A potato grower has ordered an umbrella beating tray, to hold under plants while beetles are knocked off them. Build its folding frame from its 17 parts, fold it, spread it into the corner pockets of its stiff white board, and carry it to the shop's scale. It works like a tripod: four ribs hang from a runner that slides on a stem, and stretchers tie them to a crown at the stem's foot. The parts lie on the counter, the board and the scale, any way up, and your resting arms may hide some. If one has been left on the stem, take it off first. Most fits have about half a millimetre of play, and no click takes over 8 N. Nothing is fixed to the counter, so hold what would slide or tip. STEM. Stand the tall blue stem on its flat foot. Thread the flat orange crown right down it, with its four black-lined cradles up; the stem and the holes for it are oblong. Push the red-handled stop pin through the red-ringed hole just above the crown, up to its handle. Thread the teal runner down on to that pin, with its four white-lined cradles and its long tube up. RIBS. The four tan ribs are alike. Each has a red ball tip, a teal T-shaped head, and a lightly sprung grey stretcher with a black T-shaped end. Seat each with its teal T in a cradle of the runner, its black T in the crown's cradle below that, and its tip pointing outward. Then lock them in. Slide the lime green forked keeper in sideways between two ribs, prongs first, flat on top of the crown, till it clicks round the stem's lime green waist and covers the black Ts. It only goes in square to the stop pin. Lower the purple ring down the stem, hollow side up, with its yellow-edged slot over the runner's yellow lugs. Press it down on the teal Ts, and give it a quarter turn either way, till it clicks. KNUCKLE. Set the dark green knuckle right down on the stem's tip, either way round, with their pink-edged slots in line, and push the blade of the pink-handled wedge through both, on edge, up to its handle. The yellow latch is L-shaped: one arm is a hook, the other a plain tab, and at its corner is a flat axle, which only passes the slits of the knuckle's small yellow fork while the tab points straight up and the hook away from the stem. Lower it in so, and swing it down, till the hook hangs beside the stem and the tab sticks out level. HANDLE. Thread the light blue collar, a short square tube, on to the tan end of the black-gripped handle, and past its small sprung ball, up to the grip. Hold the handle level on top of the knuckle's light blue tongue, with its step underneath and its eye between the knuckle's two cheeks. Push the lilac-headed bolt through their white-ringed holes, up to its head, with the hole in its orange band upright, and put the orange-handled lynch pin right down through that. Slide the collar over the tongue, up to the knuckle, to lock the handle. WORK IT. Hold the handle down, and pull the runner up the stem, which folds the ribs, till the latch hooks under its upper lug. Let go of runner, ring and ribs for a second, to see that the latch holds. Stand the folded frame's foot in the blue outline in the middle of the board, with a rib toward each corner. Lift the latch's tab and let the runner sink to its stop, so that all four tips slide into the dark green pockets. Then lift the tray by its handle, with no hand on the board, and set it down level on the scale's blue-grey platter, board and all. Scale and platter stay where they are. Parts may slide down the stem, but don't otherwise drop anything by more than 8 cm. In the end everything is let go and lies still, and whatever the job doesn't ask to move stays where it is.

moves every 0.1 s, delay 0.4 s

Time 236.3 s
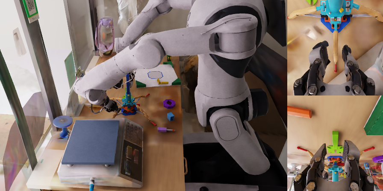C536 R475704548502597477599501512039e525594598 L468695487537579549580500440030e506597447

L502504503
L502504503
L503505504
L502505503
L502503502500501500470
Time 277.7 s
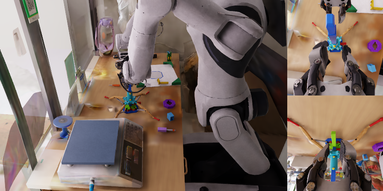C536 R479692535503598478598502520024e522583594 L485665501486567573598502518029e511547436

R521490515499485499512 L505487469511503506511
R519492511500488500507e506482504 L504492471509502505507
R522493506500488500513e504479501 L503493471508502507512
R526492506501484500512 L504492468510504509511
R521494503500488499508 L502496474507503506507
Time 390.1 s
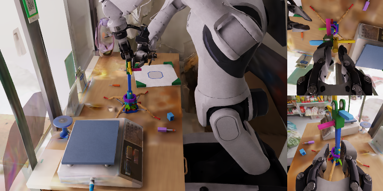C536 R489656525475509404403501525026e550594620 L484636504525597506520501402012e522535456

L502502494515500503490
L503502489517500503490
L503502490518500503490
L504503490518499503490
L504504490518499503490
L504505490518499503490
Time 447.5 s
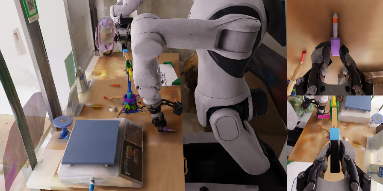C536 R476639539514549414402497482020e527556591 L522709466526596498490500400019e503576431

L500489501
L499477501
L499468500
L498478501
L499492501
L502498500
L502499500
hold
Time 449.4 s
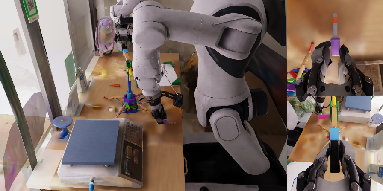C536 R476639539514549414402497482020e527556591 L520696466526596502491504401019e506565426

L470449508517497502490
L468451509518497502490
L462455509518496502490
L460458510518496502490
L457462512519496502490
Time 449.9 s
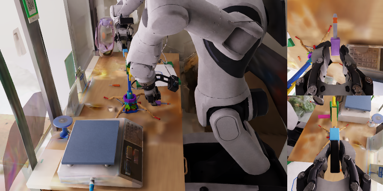C536 R476639539514549414402497482020e527556591 L512670471525592529494531405019e516549408

L456466513520497502490
L461475512517497502490
L466482511515497501490
L473487509512498500490
L472490510513497501490
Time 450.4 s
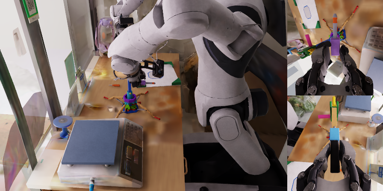C536 R476639539514549414402497482020e527556591 L494647477521577560498562421019e524548396

L470490514515497501490
L477494510511498500490
L477497512512498501490
L473496517517498501490
L482501511511498500490
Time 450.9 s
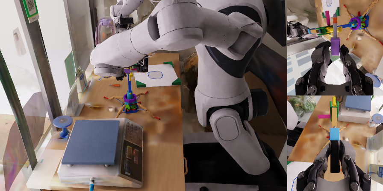C536 R476639539514549414402497482020e527556591 L478638484517558580500581441019e521556395

L484505512511498500490
L480502520516498501490
L488506513510499500490
L493509512509499500490
L491507516513498501490
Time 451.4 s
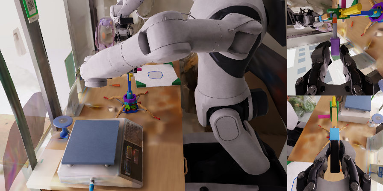C536 R476639539514549414402497482020e527556591 L466635491513538592500593462019e515566398

L494510516511498500490
L498510512509499499490
L500507511507499500490
L501508509505499500490
L500506507505499500490
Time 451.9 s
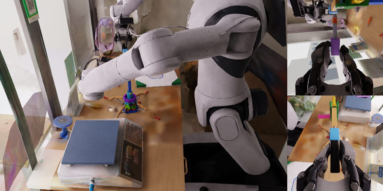C536 R476639539514549414402497482020e527556591 L460636499510516598500599484019e511579404

L500505506504500500490
L501505506504500500490
L501504506504499500490
L501506506504499500490
L500504504
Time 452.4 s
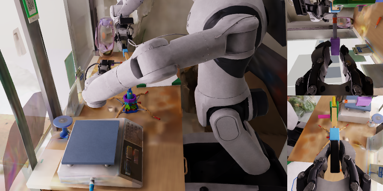C536 R476639539514549414402497482020e527556591 L460639504508504600500600496019e509587408

L501502502
hold
hold
hold
R500500498
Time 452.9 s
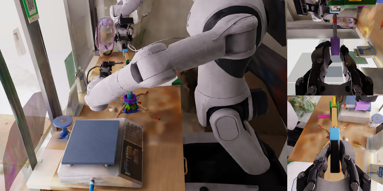C536 R476639539514549414402497482020e527556591 L460640506507499600500600501019e509591410

R501500496
R501500494
R501500494
R501499493
R502499493
R501499494
R501500495e498496492
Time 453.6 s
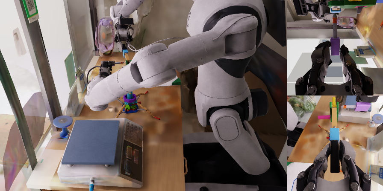C536 R476639537514550414402497482020e527555590 L460640506507499600500600501019e509591410

R501500494e497496491
R502501496
R501501498
R500502499
hold
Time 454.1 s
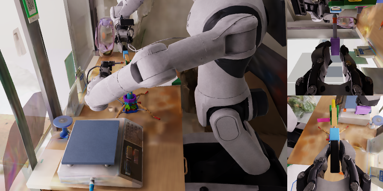C536 R477639534514549414402497482020e526554589 L460640506507499600500600501019e509591410

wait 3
L501500500
L503500499500499501490
L504500499
L505501499
L505500500
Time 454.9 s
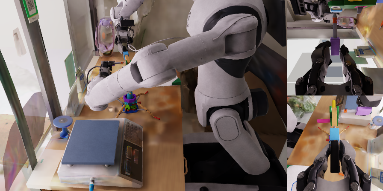C536 R477640533514549414402497482020e526554587 L460640506507499600500600501019e509591410

L505500499e504504492
L505500499e505505492
L506500500
L506500501
L506500501
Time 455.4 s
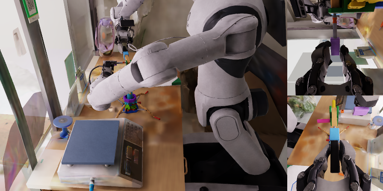C536 R477640533514549414402497482020e526554587 L462640506506499600498600501019e510590408

L505499501
hold
hold
hold
L503500501
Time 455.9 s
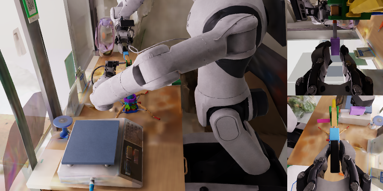C536 R477640533514549414402497482020e526554587 L465641507506499600499600501019e511591406

L506500502
L508500502
L510499503
L508500503
L505500501e504505493
L505500500e505505492
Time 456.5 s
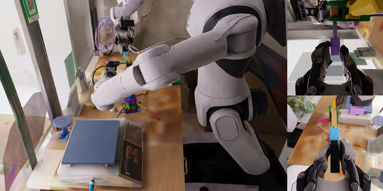C536 R477640533514550414402497482020e526554587 L465641507505499600499600501019e511591405

L504500500
hold
hold
hold
hold
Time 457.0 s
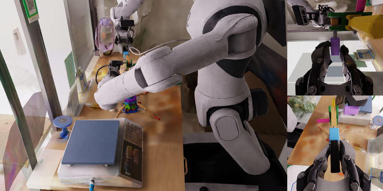C536 R477640533514550414402497482020e526554587 L469640508506499600498600501019e512591403

L502500500499499501490
L505500501
L507500502
L508500502
L505500501
L505500501e504504494
L505500501499499500490e505504492
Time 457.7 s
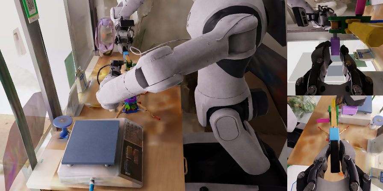C536 R477640533514550414402497482020e526554587 L470640508505500600498600501019e513590402

L504500501
L503500501
hold
hold
hold
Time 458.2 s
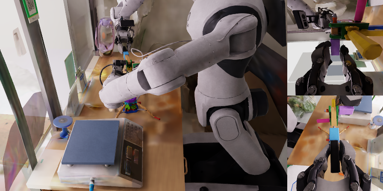C536 R477640533514550414402497482020e526554587 L473640508504500600498600500019e514591400

R500500500500500500516
R500500500500500500516
R500500500500500500512
hold
hold
hold
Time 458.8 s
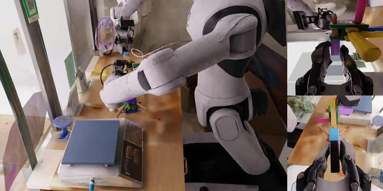C536 R477640533514549414402497482028e526554587 L473640509504500600498600500019e514591399

hold
R499497506
R498493513
R497492516
R497493514
R498494511
R498495510
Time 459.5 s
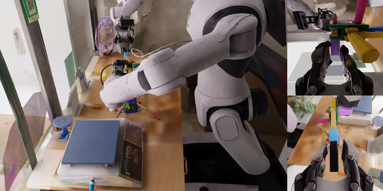C536 R477639534515549414402497481035e526554588 L473640509505500600498600500019e514591399

R498496508
R499497507
R499498507
R499498507
R499497507
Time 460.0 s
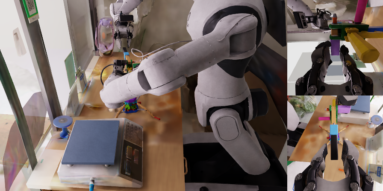C536 R476636540514549414402497482035e527553590 L473640509505500600498600500019e514591399

R499498505
R499500503
hold
hold
hold
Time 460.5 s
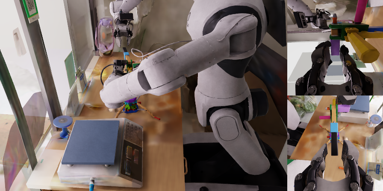C536 R476634542514549414402497482035e528553591 L473640509505500600498600500019e514591399

R500500503504498503500
R500499505507496506500
R498495506510494510500
R498495508513492512500
R498494508513492513500
R498494508513492512500
R498495508513492512500
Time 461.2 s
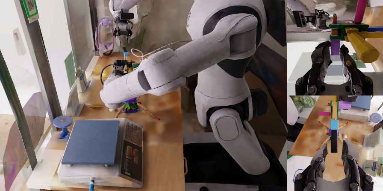C536 R476634544514556418403492478035e529551590 L473640509505500600498600500019e514591399

R497494507512492513500
R498495508512492512500
R498495508513491512500
R498495507512491512500
R497495507512491512500
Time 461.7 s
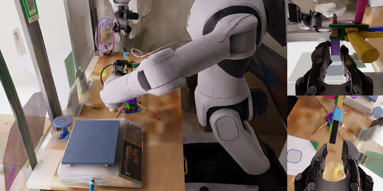C536 R474633549510576436411478460035e534541585 L473640509505500600498600500019e514591399

R497496508512491513500
R498496507511491513500
R498497507510491513500
R497498508510490513500
R497498508510490513500e512488490
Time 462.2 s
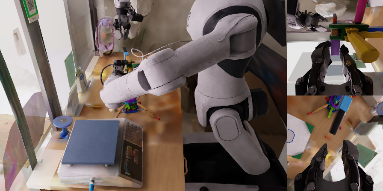C536 R473631553500589455425471441035e540532581 L473640509505500600498600500019e514591399

R497499508510490513500e512489490
R497501508509489513495
R497503507508489513495
R496507507507489512500
R496510506506487512500
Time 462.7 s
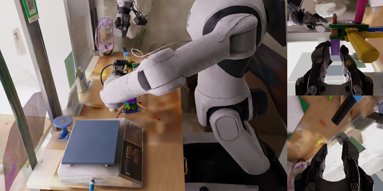C536 R470630557484594471445467424035e546526577 L473640509505500600498600500019e514591399

R495520506505485509500
R495528505505485506500
R496535503506487502500
R497537501506489498500
R496536500506489497500
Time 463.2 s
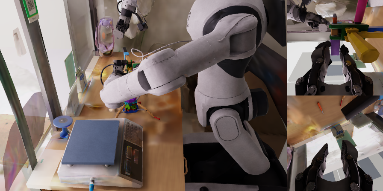C536 R467634561467592478472468409030e548524576 L473640509505500600498600500019e514591399

R496536500505491496500
R497537499505494494500
R498538498506494493500
R499525498504496496500
R500525498503498496500
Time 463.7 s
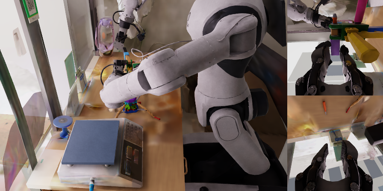C536 R465650562471594480494477403030e537532575 L473640509505500600498600500019e514591399

R498531500504498494500
R499538498505497493500
R499525499503498496500
R501526498503500495500
R499532500504501494500
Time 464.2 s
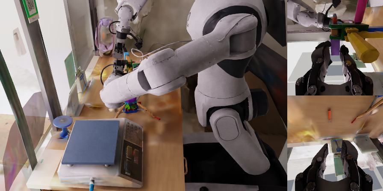C536 R464665562481597486499485401030e527542571 L473640509505500600498600500019e514591399

R500536498504501494500
R500525498503501496500
R500520498502501497500
R500519499502502497500
R501519499502502497500
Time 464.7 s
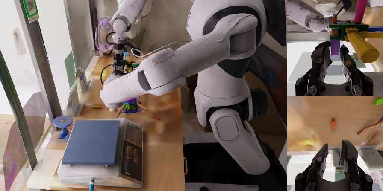C536 R463681563491599493498493400030e519555567 L473640509505500600498600500019e514591399

R500516498502502498500
R500512498
R501510498501501498500
R500508499
R500507499
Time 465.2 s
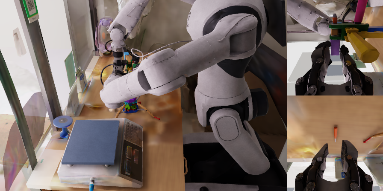C536 R463691563496600498495497400030e515565564 L473640509505500600498600500019e514591399

R500507499500501499500
R500507499
R500506499501501499500
R501504499e499504494
R500502498
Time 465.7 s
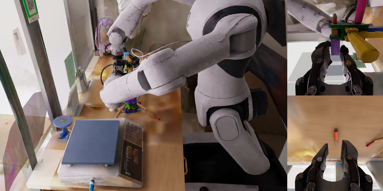C536 R463695563499600499493499400030e514569563 L473640509505500600498600500019e514591399

hold
hold
hold
hold
R500510499
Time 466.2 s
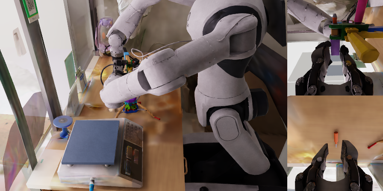C536 R463697563500600500492500400030e513572562 L473640509505500600498600500019e514591399

R499518499
R500520499
R500512499
R500510500
R499510500
R499510500
R499507500
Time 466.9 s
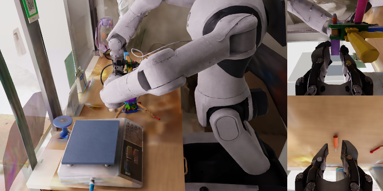C536 R463703562500600500492500400030e512577562 L473640509505500600498600500019e514591399

R500506500
R500507500
R499507500
R499506500
R500504500
